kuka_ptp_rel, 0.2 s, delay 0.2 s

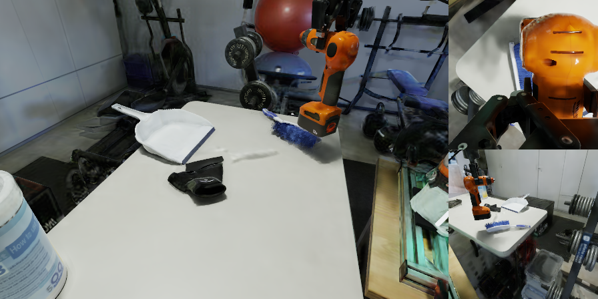R joints -34 -34 31 -125 18 95 20, 401 58 318, -1 0 -100, 49 87 0, 52. Camera 303 751 437, 39 -73 -55, -87 -49 4

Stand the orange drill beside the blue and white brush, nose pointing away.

PTP_REL {A1 -0.05, A2 0.94, A3 -2.29, A4 0.02, A5 -1.26, A6 0.30, A7 -4.97}
GRIP(12.3)
